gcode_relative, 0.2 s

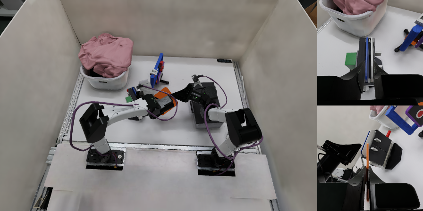R 310 -52 204, 40 91 2, 53 -21 -82, 4. L 291 130 206, 83 49 -26, 49 -87 -5, 18. Camera -200 26 988, 49 0 -87, 4 -100 2

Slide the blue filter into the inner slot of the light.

T1 G91 G1 X0.5 Y-10.3 Z11.9 A-5.9 B-1.4 C-2.8 S0.0
T2 G91 G1 X-0.5 Y-0.2 Z0.4 A-0.2 B0.0 C0.0 S18.5
